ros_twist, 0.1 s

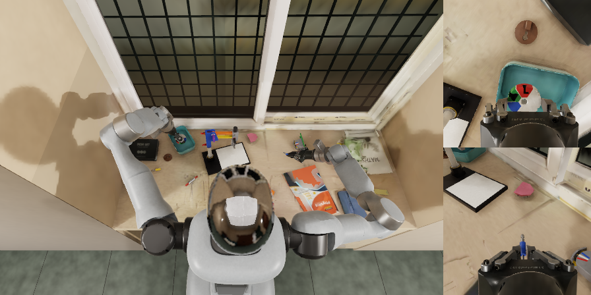R 525 -322 71, 40 59 -70, 81 -58 -3, 10. L 614 287 101, 20 -19 -96, 74 67 2, 60. Camera -151 26 1309, 50 2 -86, 0 -100 -2

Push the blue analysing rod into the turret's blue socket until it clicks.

right_twist: {linear: {x: -0.100, y: 0.094, z: 0.074}, angular: {x: 0.19, y: 0.35, z: 0.05}}
right_gripper: {position: 0.000}
left_twist: {linear: {x: -0.123, y: -0.078, z: 0.010}, angular: {x: -0.01, y: -0.07, z: -0.08}}
left_gripper: {position: 0.018}
